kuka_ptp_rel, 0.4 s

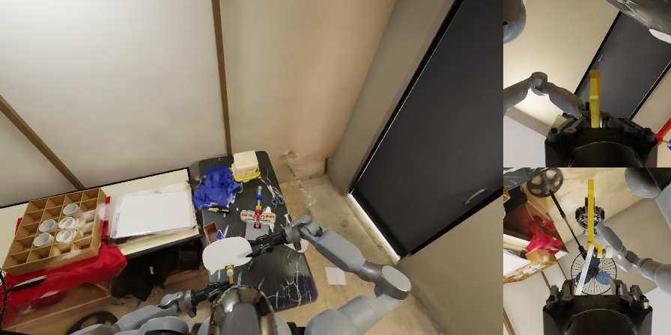R joints 0 31 -50 104 -102 24 59, 337 -3 399, -28 93 -22, -87 -15 47, 56. L joints 79 -23 22 -103 104 36 -52, 243 70 252, 29 -94 20, 86 16 -48, 14. Camera -47 -12 1398, 66 -1 -75, -1 -100 1

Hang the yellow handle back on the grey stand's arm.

R: PTP_REL {A1 1.70, A2 -3.56, A3 0.45, A4 -3.52, A5 -1.22, A6 -0.04, A7 7.57}
R: GRIP(54.9)
L: PTP_REL {A1 2.62, A2 -0.92, A3 -3.57, A4 -0.01, A5 0.92, A6 -1.40, A7 -0.42}
L: GRIP(0.0)
